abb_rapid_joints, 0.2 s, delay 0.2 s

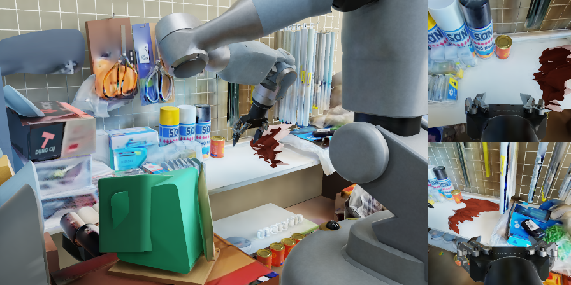R joints -111 76 71 137 17 -33 -40, 296 -317 186, 76 25 -60, 30 -95 -1, 104. L joints 2 -44 61 -123 -111 10 -74, 419 93 95, 52 -7 -85, -12 -99 0, 78. Camera -462 875 394, 78 -58 -24, -60 -80 0
T_ROB_R: MoveAbsJ [-111.5,76.4,71.4,136.6,17.4,-33.1,-39.8], vmax, fine, tool0;
T_ROB_R: g_MoveTo 103.6;
T_ROB_L: MoveAbsJ [1.7,-44.0,60.6,-122.6,-110.9,10.3,-74.1], vmax, fine, tool0;
T_ROB_L: g_MoveTo 77.9;

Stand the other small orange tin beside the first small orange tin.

T_ROB_L: MoveAbsJ [0.9,-55.4,56.8,-113.8,-113.0,1.4,-84.9], vmax, fine, tool0;
T_ROB_L: g_MoveTo 78.4;
